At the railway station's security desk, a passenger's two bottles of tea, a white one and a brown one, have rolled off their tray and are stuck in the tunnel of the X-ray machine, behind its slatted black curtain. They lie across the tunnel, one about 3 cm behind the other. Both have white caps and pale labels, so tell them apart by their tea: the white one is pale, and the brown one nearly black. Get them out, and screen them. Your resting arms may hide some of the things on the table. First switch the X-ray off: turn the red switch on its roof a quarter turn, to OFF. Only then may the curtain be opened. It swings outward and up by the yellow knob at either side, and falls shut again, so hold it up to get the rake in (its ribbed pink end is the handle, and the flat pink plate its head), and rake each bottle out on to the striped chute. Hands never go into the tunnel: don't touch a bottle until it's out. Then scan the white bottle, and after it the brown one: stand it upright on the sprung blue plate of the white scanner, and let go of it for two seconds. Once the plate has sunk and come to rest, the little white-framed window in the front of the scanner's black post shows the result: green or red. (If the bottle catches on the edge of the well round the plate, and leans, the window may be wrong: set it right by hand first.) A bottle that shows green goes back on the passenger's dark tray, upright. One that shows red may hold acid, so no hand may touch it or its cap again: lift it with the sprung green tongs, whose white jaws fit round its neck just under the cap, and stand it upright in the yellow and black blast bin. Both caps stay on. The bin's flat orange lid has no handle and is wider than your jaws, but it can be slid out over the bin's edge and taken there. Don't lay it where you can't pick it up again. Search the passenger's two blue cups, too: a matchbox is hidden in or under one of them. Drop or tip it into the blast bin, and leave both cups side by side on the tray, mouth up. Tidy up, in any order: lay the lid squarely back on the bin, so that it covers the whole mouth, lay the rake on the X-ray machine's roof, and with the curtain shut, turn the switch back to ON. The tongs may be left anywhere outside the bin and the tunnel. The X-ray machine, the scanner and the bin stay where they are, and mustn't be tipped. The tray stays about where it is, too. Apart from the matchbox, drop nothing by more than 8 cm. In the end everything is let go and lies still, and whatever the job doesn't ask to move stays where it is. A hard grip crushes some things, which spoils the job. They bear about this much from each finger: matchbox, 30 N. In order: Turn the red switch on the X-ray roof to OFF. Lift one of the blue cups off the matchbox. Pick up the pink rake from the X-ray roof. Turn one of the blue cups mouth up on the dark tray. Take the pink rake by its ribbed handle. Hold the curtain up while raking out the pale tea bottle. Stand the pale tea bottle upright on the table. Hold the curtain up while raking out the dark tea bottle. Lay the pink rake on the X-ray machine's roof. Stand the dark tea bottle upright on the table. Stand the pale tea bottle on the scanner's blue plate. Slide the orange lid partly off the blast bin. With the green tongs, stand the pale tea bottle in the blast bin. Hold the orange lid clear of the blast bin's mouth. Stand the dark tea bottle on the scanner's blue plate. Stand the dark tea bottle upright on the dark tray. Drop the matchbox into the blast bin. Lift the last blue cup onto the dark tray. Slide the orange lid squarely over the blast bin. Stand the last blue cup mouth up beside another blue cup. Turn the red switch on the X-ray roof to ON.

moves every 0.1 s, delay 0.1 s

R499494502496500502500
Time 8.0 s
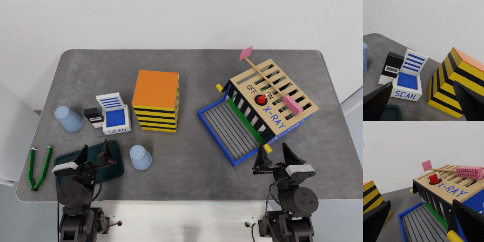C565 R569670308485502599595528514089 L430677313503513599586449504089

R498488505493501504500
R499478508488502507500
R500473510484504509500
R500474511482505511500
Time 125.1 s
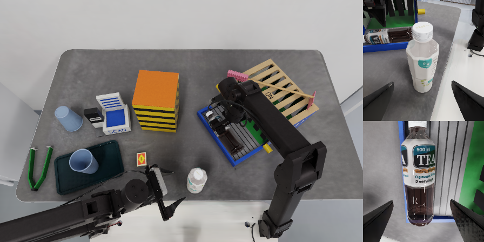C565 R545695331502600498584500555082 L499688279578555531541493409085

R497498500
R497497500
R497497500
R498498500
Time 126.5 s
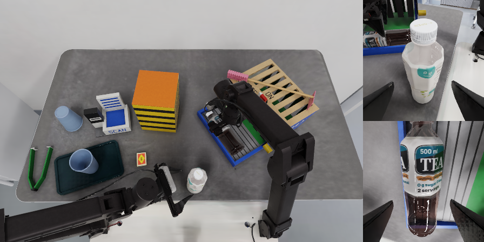C565 R544701331504599490583502556082 L505693282579552532541492409085

R503521498492501494500 L521503509503501494500
R503517498494501494500 L517502506503501495500
R503513498495501495500 L512502504502501496500
R503512498495501496500 L510502504502501497500
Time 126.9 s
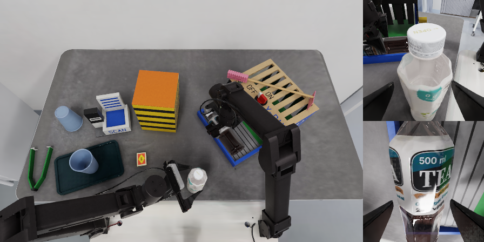C565 R544709331510597480583502555082 L513696286583545534541492409085

R503508498497501497460 L506501502501501498460
R503504498498501498460 L503500500501501499460
R503502499499501498460 L501500499500501500460
R502502498498501499460 L500500499500500500460
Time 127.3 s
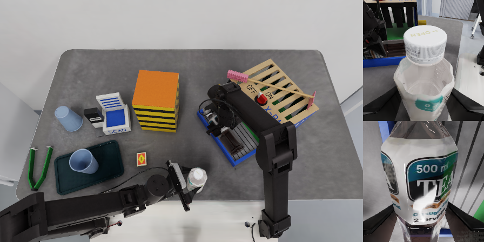C565 R545712331513597478583501555062 L516696287584543534540492409055

R502501498498501499460 L500501500500500500460
R502501498498501499460 L500501500500500500460
R502501498 L500501499500500500460
R501493498502501501490 L498490500
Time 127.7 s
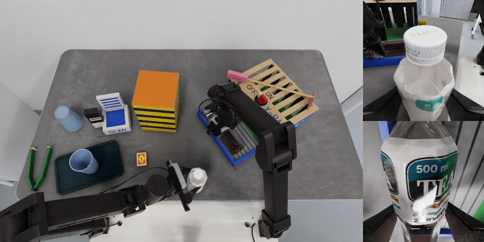C565 R545712331513596477583501555062 L516696287584542534540492409054

R501485498505500503490 L496480501
R499469498511500507490 L494465502
R497454501517500510490 L495449505502500497490
R495453504518500510490 L497446505502500495490
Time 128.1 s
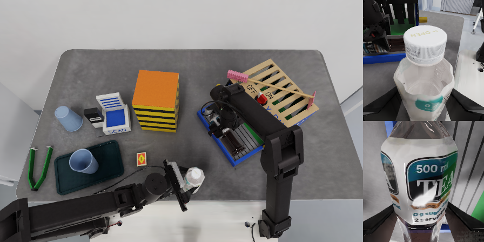C565 R545707330509598483584502554062 L513691287582547533541492409054

R495463505515499509490 L497453503502501495490
R497480504509499505490 L499472501502501497490
R497488504505499503490 L502482501502501497490
R498492505504499502490 L503485502502501496490
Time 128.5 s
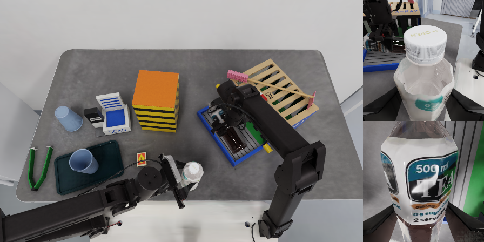C565 R544697329501600496584501554062 L511681288582546533541492409054

R498493505504499502490 L504483502502501495490
R498493505504499502490 L505482502503500494490
R498492505504499502490 L506482502503500494490
R498493504503499501490 L504484502503500495490
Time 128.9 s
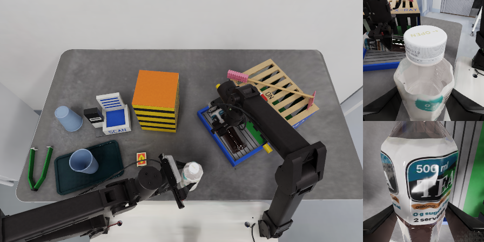C565 R544697330501600497584501554062 L511681287582547533541492409054

R499496502 L503490501502500496490
R499498501 L501495501
hold
hold
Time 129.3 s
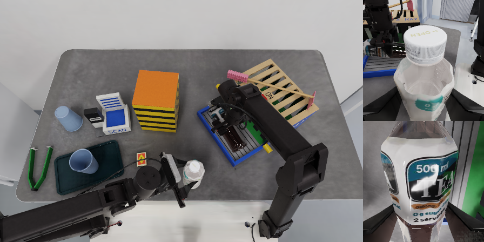C565 R544696330500600499584501555062 L512677288584542534541492409054

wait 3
L494501504500497501490
L488501509499494501490
L477501517499488501490
L469503522498484502490
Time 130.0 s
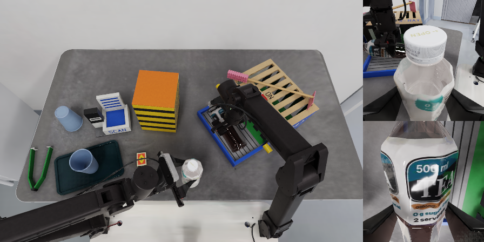C565 R544696330500600499584501555062 L510676290583542537544493410054

L475504518498487502490
L476504517498487502490
L472503519498485501490
L473503518498486501490
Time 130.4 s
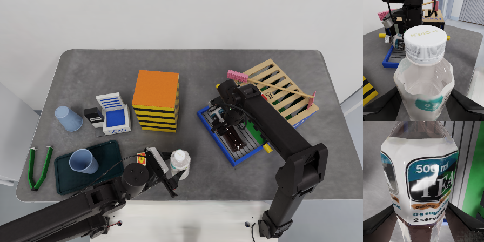C565 R544696330500600499584501555062 L501676296576543549557493418054

L471503521498484501490
L469503522498484501490
L472503519498486501490
L471503520499485502490
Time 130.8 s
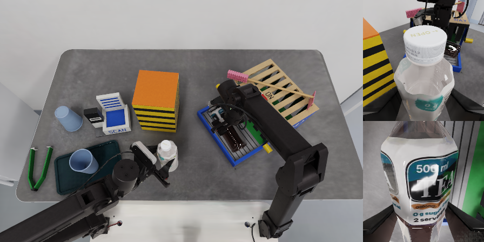C565 R544696330500600499584501555062 L489675305564543564573492432054

L469503521498484502490
L472502519498485501490
L471501519499485501490
L469499520499484500490
